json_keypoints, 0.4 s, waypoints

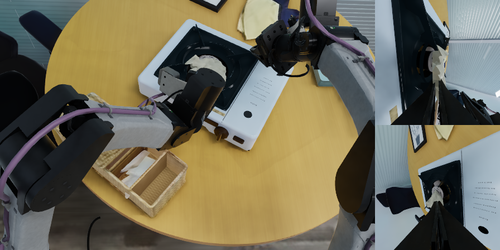R 532 -110 183, 50 50 -71, -38 -61 -70, 0. L 469 -1 128, 91 -10 -41, 40 -7 91, 5. Camera -17 6 749, 49 2 -87, 15 -99 6
{"right": {"points": [472.0, -169.6, 268.0, 535.9, -103.8, 190.0, 528.3, -116.0, 176.0]}, "left": {"points": [360.1, 11.0, 176.4, 474.1, -2.2, 138.9, 464.0, -0.3, 116.1]}}

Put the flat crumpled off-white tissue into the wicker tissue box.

{"right": {"points": [472.2, -169.5, 267.9, 536.1, -103.7, 190.0, 528.6, -115.9, 176.1]}, "left": {"points": [362.7, 4.0, 197.5, 478.0, -13.0, 167.3, 471.4, -12.6, 148.5]}}
